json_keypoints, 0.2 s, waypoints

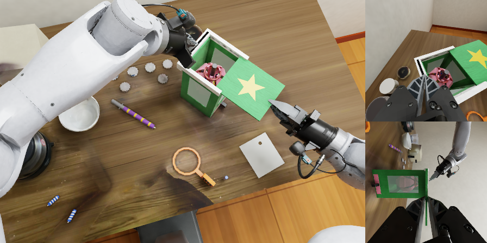R 308 -335 207, 80 60 0, 0 0 100, 4. L 498 -190 226, 18 -65 -74, -97 -26 -1, 0. Camera 142 -34 870, 26 -11 -96, -27 -96 4
{"right": {"points": [211.8, -406.4, 206.8, 308.2, -334.9, 195.2, 308.1, -334.8, 218.9]}, "left": {"points": [475.8, -111.4, 314.3, 488.1, -192.3, 225.9, 507.4, -187.1, 226.1]}}

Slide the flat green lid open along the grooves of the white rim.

{"right": {"points": [206.6, -411.2, 206.8, 303.0, -339.8, 197.0, 303.0, -339.8, 217.0]}, "left": {"points": [473.8, -111.3, 309.3, 485.1, -191.3, 220.1, 504.5, -186.1, 220.1]}}
